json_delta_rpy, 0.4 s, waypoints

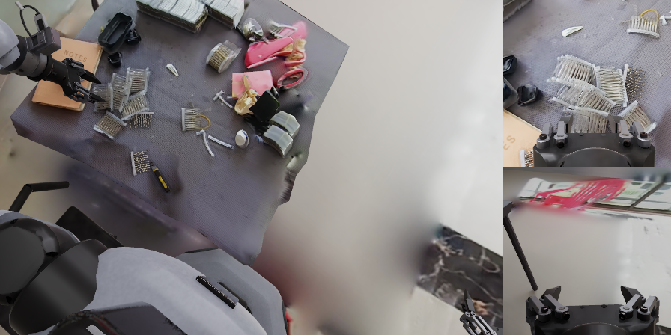R 417 -448 100, 75 32 -58, 38 -93 -3, 90. L 292 564 56, 31 -22 -93, -58 -81 0, 54. Camera 148 -28 970, 22 16 -96, 59 -80 0

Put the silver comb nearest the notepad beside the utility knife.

{"left": {"position": {"x": 13.3, "y": -118.1, "z": -5.4}, "rotation": {"roll": 2.6, "pitch": 4.2, "yaw": -15.6}, "grip": 0.54}}
